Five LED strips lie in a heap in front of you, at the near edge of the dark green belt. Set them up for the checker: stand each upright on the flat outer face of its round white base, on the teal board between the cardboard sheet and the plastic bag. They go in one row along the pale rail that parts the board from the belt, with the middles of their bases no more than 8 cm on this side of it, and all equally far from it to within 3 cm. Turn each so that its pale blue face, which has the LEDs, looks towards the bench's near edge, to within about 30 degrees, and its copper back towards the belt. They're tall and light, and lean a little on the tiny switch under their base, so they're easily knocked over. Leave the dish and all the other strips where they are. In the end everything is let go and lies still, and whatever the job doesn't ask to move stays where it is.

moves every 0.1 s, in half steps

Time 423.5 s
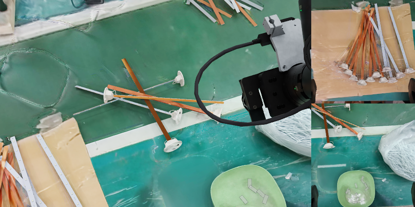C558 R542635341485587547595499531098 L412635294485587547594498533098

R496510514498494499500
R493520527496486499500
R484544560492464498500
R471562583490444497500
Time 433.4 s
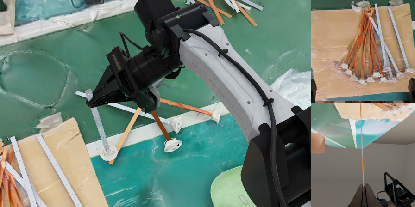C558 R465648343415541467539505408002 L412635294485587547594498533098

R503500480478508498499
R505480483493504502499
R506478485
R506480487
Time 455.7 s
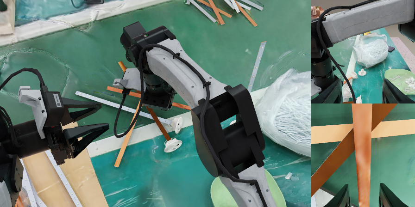C558 R498709383513598513528484595032 L471647339593505537537498407043

R500502500499500502469
R500502500499500502469
R498502499499500502490
R498498501501500502492
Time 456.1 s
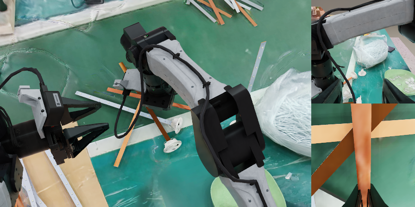C558 R498710382513598513528484595009 L471647339593504537537498407043

R498498501501500502492
R498498501499500502492
R497480503
R494460507503500503492
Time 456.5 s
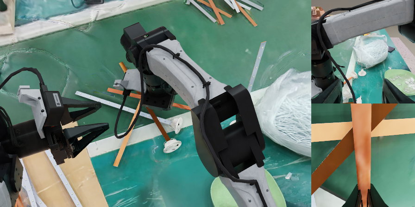C558 R498709382514598512528484595009 L471647339593504537537498407043

R488424515506500514492
R482398520507498527492
R465390528511494551492
R453394535516488571492
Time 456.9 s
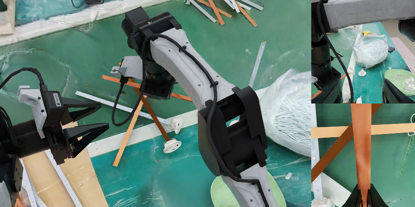C558 R496699386502599516528484595009 L471647339593504537537499407043

R454374523519480582492
R457350499520472586492
R465320470522468587492
R473302447522464585492
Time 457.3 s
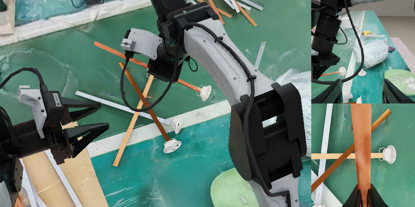C558 R492681388462589526526483595009 L471647339593504537537499407043

R490296425518466578492
R499300413518468571492
R509312399515472566492 L498528506492496500500
R514320390512474563492 L497554510484494498500
